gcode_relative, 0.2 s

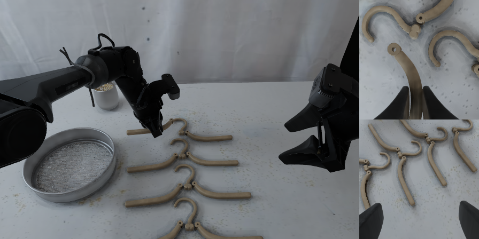R 301 -215 184, 31 58 -75, 90 -42 5, 78. L 488 36 55, 17 -27 -95, -94 -32 -8, 12. Camera 2 -16 485, 77 -1 -64, -2 -100 -1

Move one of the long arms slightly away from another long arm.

T1 G91 G1 X0.0 Y0.0 Z0.0 A0.0 B0.0 C0.0 S80.2
T2 G91 G1 X-0.2 Y-0.1 Z-0.4 A0.0 B0.0 C0.0 S0.0
